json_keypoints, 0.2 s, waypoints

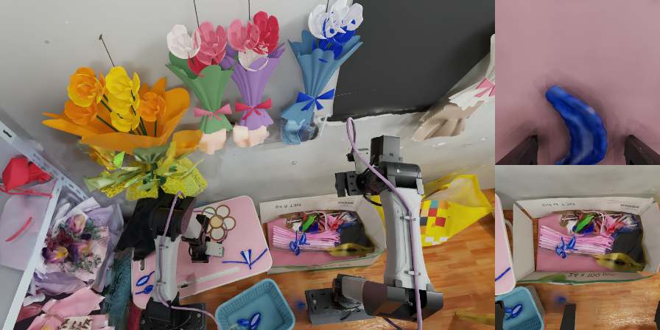R 272 -324 771, 44 -1 -90, -2 -100 0, 90. L 255 206 299, -1 1 -100, -99 11 1, 53. Camera -93 12 1455, 57 -3 -82, -10 -99 -3
{"right": {"points": [218.5, -323.7, 878.2, 273.0, -269.7, 770.9, 270.4, -379.3, 770.4]}, "left": {"points": [255.5, 205.4, 418.8, 218.7, 210.1, 299.1, 290.9, 202.5, 298.6]}}

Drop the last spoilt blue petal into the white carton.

{"right": {"points": [218.4, -323.6, 878.2, 272.9, -269.6, 770.9, 270.3, -379.2, 770.4]}, "left": {"points": [257.1, 204.4, 417.7, 219.5, 209.2, 298.1, 292.7, 201.2, 297.4]}}
